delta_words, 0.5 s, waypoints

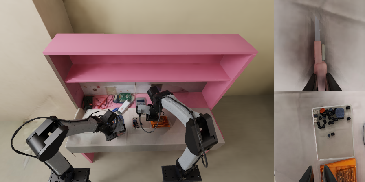R 79 745 412, -32 95 -1, 2 1 100, 13. L -126 858 353, 36 93 9, 29 -1 -96, 11. Camera 873, 1 76 65, 100 -2 0

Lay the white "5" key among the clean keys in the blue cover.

R right 4 up 4 near 7 tipaway 1 tipleft 1 close 1 L right 2 up 1 away 3 tipaway 1 close 11
